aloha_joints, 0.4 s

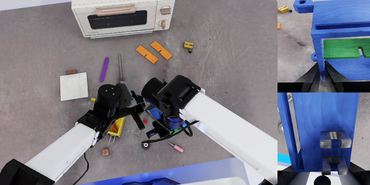R joints 38 107 92 -83 0 18, 252 -111 114, -14 -9 -99, 33 -94 4, 37. L joints -33 114 63 16 32 19, 370 -49 73, 29 -82 -50, -94 -34 1, 7. Camera 153 10 764, 34 -4 -94, -14 -99 0
[-0.581, 1.991, 1.101, 0.277, 0.557, 0.337, 0.08, 0.658, 1.867, 1.612, -1.451, 0.003, 0.320, 0.42]

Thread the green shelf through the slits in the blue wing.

[-0.580, 1.991, 1.095, 0.291, 0.547, 0.338, 0.00, 0.646, 1.910, 1.669, -1.457, 0.006, 0.304, 0.28]
